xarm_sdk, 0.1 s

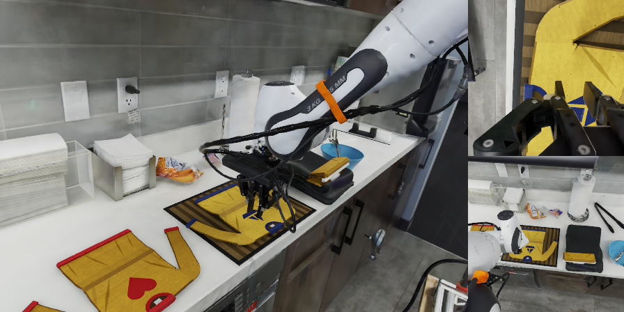R 531 -2 64, 2 1 -100, 100 -1 2, 27. Camera 181 638 538, 52 -75 -41, -79 -60 11
arm.set_servo_cartesian([531.1, -2.3, 63.9, 178.8, -0.3, 89.2])
arm.set_gripper_position(264)

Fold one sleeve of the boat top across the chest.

arm.set_servo_cartesian([601.9, 56.7, 62.2, 180.3, 0.0, 100.2])
arm.set_gripper_position(261)
